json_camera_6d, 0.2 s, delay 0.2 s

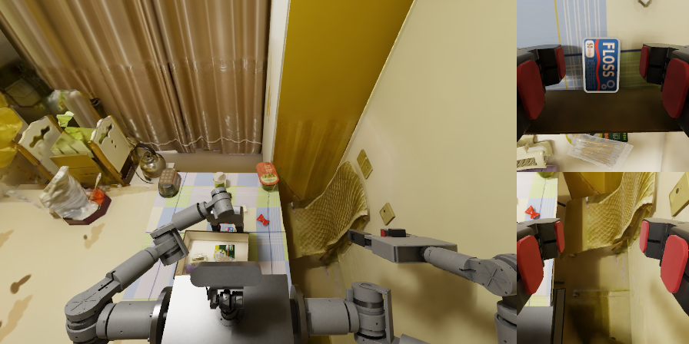R 416 237 864, -5 10 99, 100 1 5, 106. L -164 328 1282, -1 54 84, 100 8 -3, 106. Camera 1695, 3 -66 -75
{"right": {"position": [0.416, 0.237, 0.864], "rotation": [0.009, -0.995, 0.099, 0.999, 0.014, 0.045], "gripper": 0.106}, "left": {"position": [-0.164, 0.328, 1.282], "rotation": [0.084, -0.835, 0.544, 0.996, 0.078, -0.034], "gripper": 0.106}}

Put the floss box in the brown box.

{"right": {"position": [0.416, 0.237, 0.864], "rotation": [0.009, -0.995, 0.100, 0.999, 0.013, 0.045], "gripper": 0.106}, "left": {"position": [-0.164, 0.338, 1.294], "rotation": [0.083, -0.830, 0.551, 0.996, 0.076, -0.036], "gripper": 0.106}}
